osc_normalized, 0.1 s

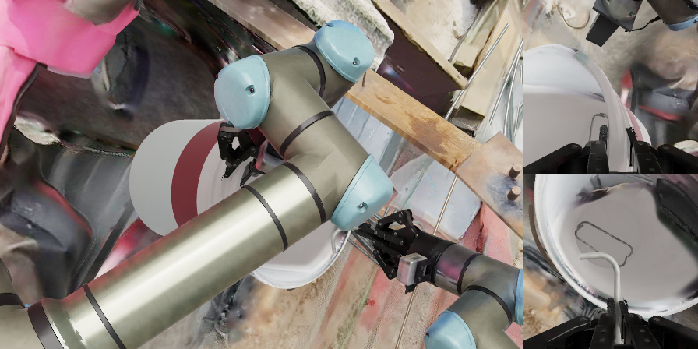R 547 -27 214, 11 82 -56, 71 33 62, 7. L 466 193 380, -37 30 -88, -26 87 41, 21. Camera 189 -23 1242, 32 19 -93, 52 -85 0

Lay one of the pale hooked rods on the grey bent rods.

[0.017, -0.024, -0.015, 0.009, 0.043, -0.027, 1.00, 0.000, 0.000, 0.000, 0.000, 0.000, 0.000, 0.99]
